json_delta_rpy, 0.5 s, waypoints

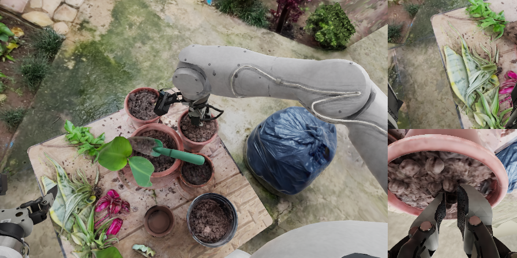R 484 -142 124, -17 -17 -97, 73 -68 0, 12. L 452 345 229, 79 -23 -58, -27 -96 1, 121. Camera 191 177 890, 32 -33 -89, -47 -87 15

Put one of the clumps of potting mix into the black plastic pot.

{"right": {"position": {"x": -1.8, "y": -1.9, "z": 23.9}, "rotation": {"roll": -0.1, "pitch": 0.2, "yaw": 0.0}, "grip": 0.02}}
